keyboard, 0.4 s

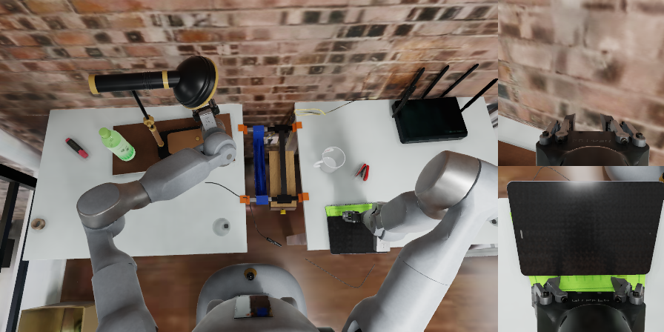R 393 1132 181, 0 97 25, -100 0 -2, 82. L -177 983 583, -30 44 85, 93 -6 36, 41. Camera 1148, 0 95 31, 100 0 0

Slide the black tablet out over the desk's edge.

R> f1 s7 x1
